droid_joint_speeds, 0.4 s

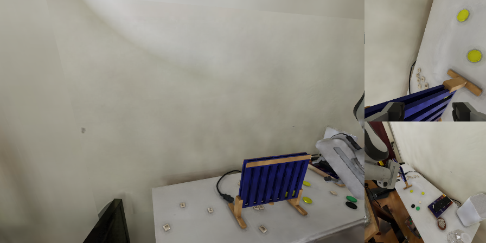R joints 46 33 -57 -159 141 119 -18, 374 -96 196, 71 19 -68, -65 -22 -73, 49. Camera 139 542 531, 89 -35 -31, -37 -93 0

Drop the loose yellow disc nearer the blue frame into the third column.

[-1.03, 0.44, 0.43, 0.48, -0.76, -0.56, 1.53, 0.36]
